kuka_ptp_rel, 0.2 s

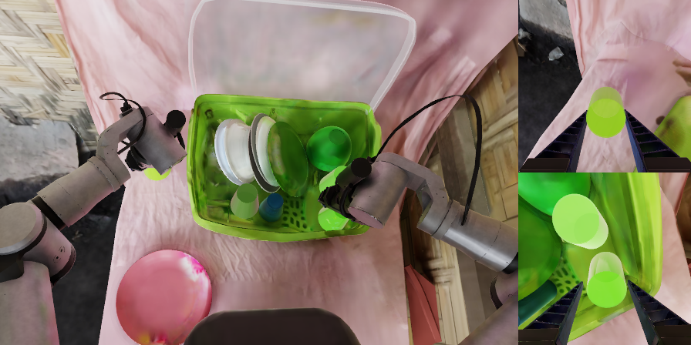R joints -68 -77 65 -113 -76 76 -6, 373 -280 119, 19 -9 -98, -48 -88 -1, 73. L joints -76 39 -65 -66 57 78 10, 540 194 81, 33 21 -92, 53 -85 0, 58. Camera 149 14 945, 37 -11 -92, -4 -99 10

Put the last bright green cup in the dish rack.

R: PTP_REL {A1 -0.06, A2 -0.09, A3 -0.13, A4 -0.13, A5 -0.05, A6 0.03, A7 0.11}
R: GRIP(73.6)
L: PTP_REL {A1 0.04, A2 0.09, A3 0.00, A4 -0.13, A5 0.00, A6 -0.06, A7 -0.05}
L: GRIP(42.9)
